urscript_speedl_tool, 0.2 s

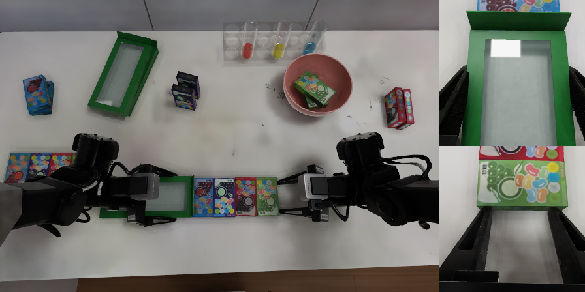R 136 607 82, -79 62 -1, -1 -1 100, 52. L -102 607 82, 80 60 1, 1 0 -100, 86. Camera 622, 0 95 31, 100 0 0

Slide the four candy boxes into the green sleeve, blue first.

speedl(in_tool([0.014, 0.001, 0.017, 0.00, 0.00, 0.00]), a=5) # right
rq_move(123) # right
speedl(in_tool([-0.012, 0.002, 0.002, -0.01, -0.08, -0.05]), a=5) # left
rq_move(36) # left
